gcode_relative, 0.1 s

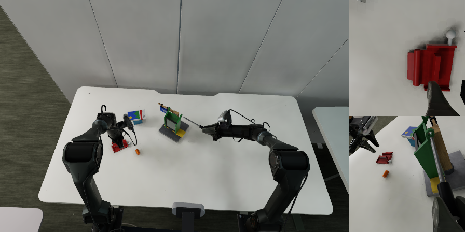R 391 -105 177, 24 86 -44, 76 -45 -47, 14. L 361 329 87, 8 2 -100, -84 -53 -8, 27. Camera -80 48 1042, 53 0 -85, 4 -100 3

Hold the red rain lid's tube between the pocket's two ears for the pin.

T1 G91 G1 X0.0 Y0.0 Z0.0 A0.0 B0.0 C0.0 S0.0
T2 G91 G1 X-0.1 Y0.5 Z-0.1 A0.1 B0.0 C-0.2 S28.6
